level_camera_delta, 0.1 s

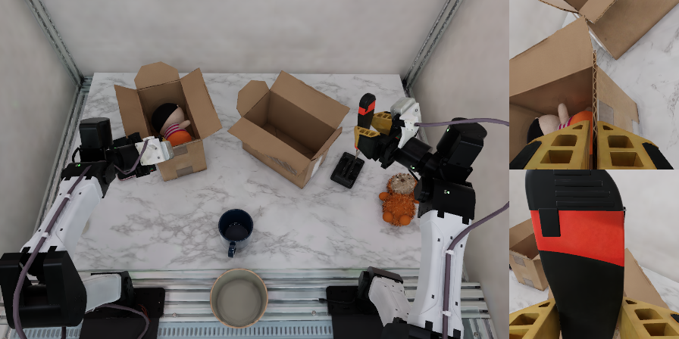R 242 598 443, -68 17 72, 73 -1 69, 35. L -198 768 489, 69 47 56, 29 53 -80, 2. Camera 973, 2 87 49, 100 -3 0

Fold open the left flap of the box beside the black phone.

R500500500500500500465 L509496488497505496498
